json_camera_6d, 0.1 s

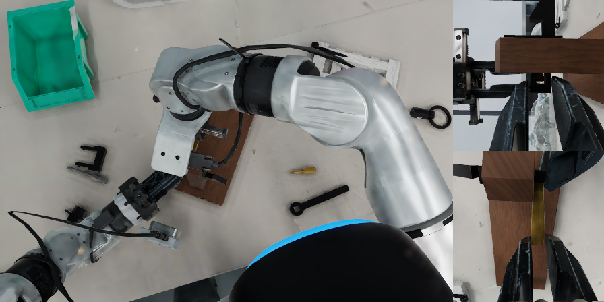R -48 -25 604, 3 34 94, -96 -25 13, 11. L -72 25 600, 76 -63 18, 1 29 96, 16. Camera 675, 0 -28 -96
{"right": {"position": [-0.048, -0.025, 0.604], "rotation": [-0.278, 0.905, -0.322, -0.960, -0.250, 0.125], "gripper": 0.011}, "left": {"position": [-0.072, 0.025, 0.600], "rotation": [0.652, 0.723, -0.229, 0.010, 0.293, 0.956], "gripper": 0.016}}

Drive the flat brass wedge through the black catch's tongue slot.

{"right": {"position": [-0.050, -0.019, 0.603], "rotation": [-0.273, 0.903, -0.331, -0.962, -0.244, 0.125], "gripper": 0.000}, "left": {"position": [-0.072, 0.025, 0.600], "rotation": [0.651, 0.723, -0.229, 0.010, 0.294, 0.956], "gripper": 0.000}}
